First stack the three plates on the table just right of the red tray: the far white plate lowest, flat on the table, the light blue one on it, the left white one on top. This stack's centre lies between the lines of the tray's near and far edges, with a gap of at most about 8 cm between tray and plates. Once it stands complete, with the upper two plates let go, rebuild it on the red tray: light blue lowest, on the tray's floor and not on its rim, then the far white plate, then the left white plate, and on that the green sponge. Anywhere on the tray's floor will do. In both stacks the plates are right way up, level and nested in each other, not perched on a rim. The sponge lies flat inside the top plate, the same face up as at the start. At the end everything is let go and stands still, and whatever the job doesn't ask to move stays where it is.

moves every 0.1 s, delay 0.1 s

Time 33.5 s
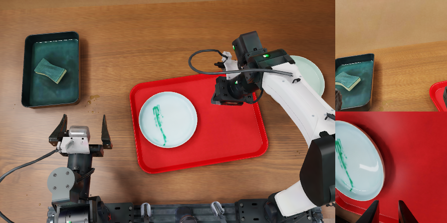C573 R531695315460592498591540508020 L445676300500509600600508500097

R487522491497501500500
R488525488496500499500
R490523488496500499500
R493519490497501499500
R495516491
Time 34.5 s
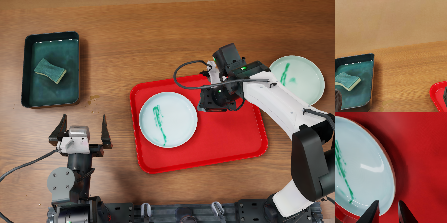C573 R523705314459591497591541509020 L445676300500509600600508500097

R500511492
R501508492
R501506493
R501506493
R502506493
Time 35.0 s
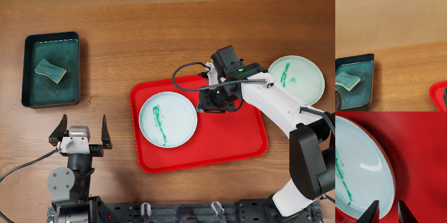C573 R523707313459591497591541508020 L445676300500509600600508500097

R502505494
R502503496
R502503497
R502503497
R499509496
R497515495
R498515494
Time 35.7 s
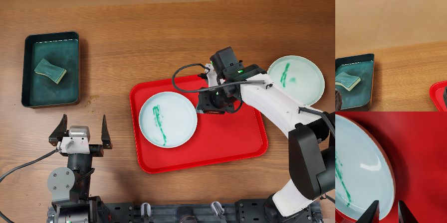C573 R522708313459591497591541508020 L445676300500509600600508500097

R500515493
R500513495
R499513494
R500512494
R500512494
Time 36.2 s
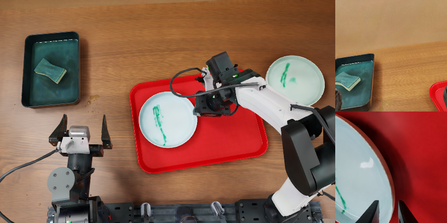C573 R521712312459591497591541508020 L445676300500509600600508500097

R500511495
R500512494
R501510495
R502507495
R502505496
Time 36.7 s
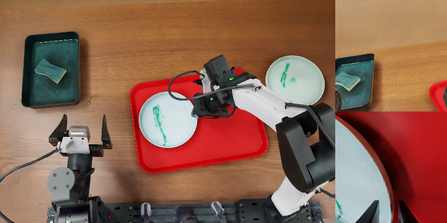C573 R520715312459591496591541508020 L445676300500509600600508500097

R502504496
R502504496
R502504496
R502504496
R502504496
R502503497
R501502498
R501501499
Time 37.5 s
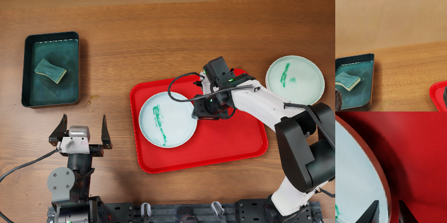C573 R520716311460592496591540507020 L445676300500509600600508500097

hold
hold
hold
R500499500500499500479
R500499501500499500479
R500499501500500500495
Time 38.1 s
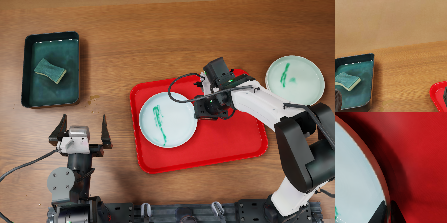C573 R520717310460592496591540507004 L445676300500509600600508500097

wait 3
R497486507503499502498
R494473513507499503498
R494462513507500503498
R494453512507500504498
R494434509508501505498
